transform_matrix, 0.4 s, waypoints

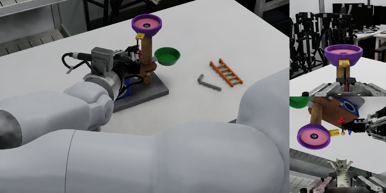R 535 -17 338, 62 34 -71, -48 87 0, 17. L 556 9 192, 62 -77 -16, -78 -63 0, 3. Camera -211 454 807, 64 -39 -66, -52 -85 0
right matrix: -0.620 -0.485 0.617 0.535 -0.347 0.875 0.339 -0.017 -0.704 -0.004 -0.710 0.338; gripper: 0.017
left matrix: 0.100 -0.776 0.623 0.556 -0.128 -0.631 -0.765 0.009 0.987 -0.003 -0.162 0.192; gripper: 0.003

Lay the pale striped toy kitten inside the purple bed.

right matrix: -0.619 -0.486 0.617 0.535 -0.348 0.874 0.339 -0.017 -0.704 -0.005 -0.711 0.338; gripper: 0.000
left matrix: 0.109 -0.779 0.618 0.559 -0.141 -0.627 -0.766 0.006 0.984 -0.003 -0.178 0.196; gripper: 0.000
